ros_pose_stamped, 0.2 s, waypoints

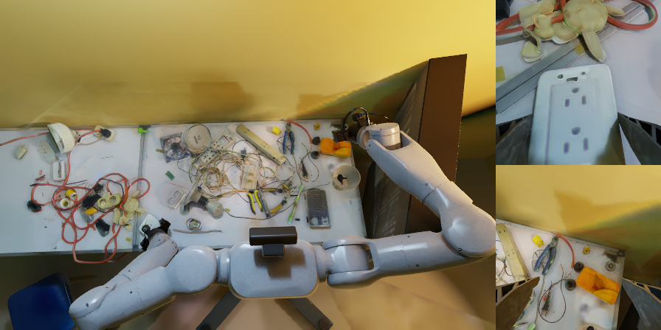R 459 -300 325, 55 15 -82, 25 -97 -1, 82. L 156 466 22, 38 44 -82, 76 -65 1, 81. Camera 7 51 1341, 31 0 -95, -3 -100 -2
right_pose: {position: {x: 0.4585, y: -0.2996, z: 0.3247}, orientation: {x: -0.948, y: -0.119, z: -0.293, w: 0.042}}
right_gripper: {position: 0.0820}
left_pose: {position: {x: 0.1560, y: 0.4663, z: 0.0225}, orientation: {x: -0.864, y: -0.403, z: -0.277, w: 0.124}}
left_gripper: {position: 0.0809}

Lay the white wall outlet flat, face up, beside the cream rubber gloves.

left_pose: {position: {x: 0.1560, y: 0.4683, z: 0.0185}, orientation: {x: -0.864, y: -0.402, z: -0.277, w: 0.125}}
left_gripper: {position: 0.0826}
